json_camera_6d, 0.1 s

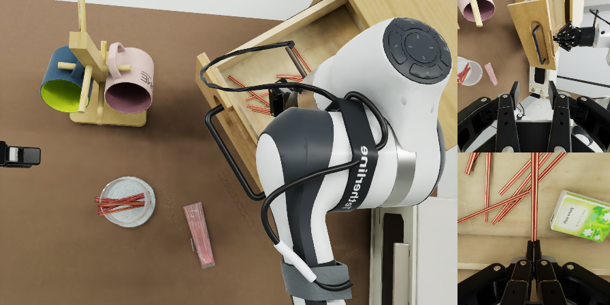R 82 -37 738, -25 14 96, 52 85 1, 3. L -258 7 590, 82 5 57, 58 -8 -81, 44. Camera 1010, 9 -10 -99
{"right": {"position": [0.082, -0.037, 0.738], "rotation": [0.817, -0.499, 0.288, 0.519, 0.855, 0.008], "gripper": 0.003}, "left": {"position": [-0.258, 0.007, 0.590], "rotation": [-0.006, -0.995, 0.097, 0.577, -0.083, -0.812], "gripper": 0.044}}

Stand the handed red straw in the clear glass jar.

{"right": {"position": [0.084, -0.027, 0.688], "rotation": [0.714, -0.625, 0.315, 0.636, 0.767, 0.080], "gripper": 0.000}, "left": {"position": [-0.258, 0.007, 0.590], "rotation": [-0.006, -0.995, 0.097, 0.575, -0.083, -0.814], "gripper": 0.045}}
